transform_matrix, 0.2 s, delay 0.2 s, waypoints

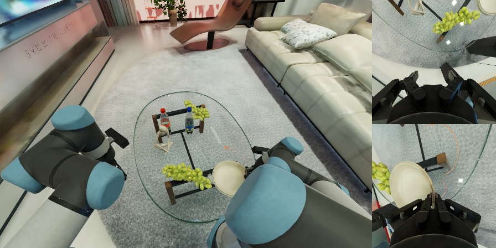R 365 -336 82, -1 35 -94, 0 -94 -35, 8. L 329 248 314, -3 -1 -100, -66 -75 3, 85. Camera 65 -13 850, 67 -3 -74, -7 -100 -3
right matrix: 1.000 0.002 -0.008 0.365 0.005 -0.936 0.352 -0.336 -0.007 -0.352 -0.936 0.082; gripper: 0.008
left matrix: 0.753 -0.657 -0.032 0.329 -0.658 -0.753 -0.006 0.248 -0.020 0.025 -0.999 0.314; gripper: 0.085

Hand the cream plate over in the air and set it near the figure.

right matrix: 1.000 -0.002 0.001 0.366 -0.002 -0.940 0.341 -0.338 0.000 -0.341 -0.940 0.176; gripper: 0.000
left matrix: 0.753 -0.657 -0.032 0.329 -0.658 -0.753 -0.006 0.248 -0.021 0.026 -0.999 0.314
